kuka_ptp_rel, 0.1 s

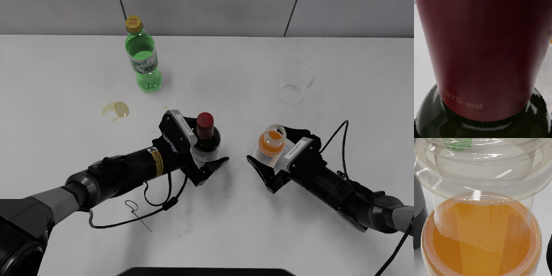R joints 12 111 -32 -37 -52 8, 364 -109 100, 64 67 -37, 73 -69 1, 85. L joints -29 109 -49 49 -35 -28, 362 11 118, 47 -75 -47, -84 -54 2, 92. Camera 92 10 858, 35 1 -94, 2 -100 0

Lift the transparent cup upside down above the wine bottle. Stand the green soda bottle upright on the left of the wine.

R: PTP_REL {A1 0.01, A2 0.02, A3 -0.06, A4 0.22, A5 -0.45, A6 -0.60}
R: GRIP(99.3)
L: PTP_REL {A1 -0.04, A2 0.01, A3 -0.06, A4 -0.12, A5 0.04, A6 0.02}
L: GRIP(99.1)
